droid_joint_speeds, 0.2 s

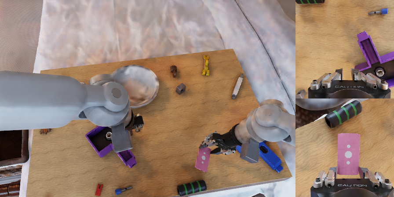R joints -119 -24 63 113 -15 29 -33, 382 -218 152, 8 38 -92, 30 87 38, 47. L joints 107 64 -76 -118 -17 -1 45, 403 37 265, 21 -14 -97, -21 96 -19, 20. Camera 86 -6 977, 53 0 -85, 0 -100 0

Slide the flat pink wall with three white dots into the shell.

[-0.16, 0.02, 0.15, -0.10, -0.24, 0.26, 0.62, 0.67, -0.07, -0.12, -0.11, 0.13, 0.15, -0.67, -0.05, 0.81]
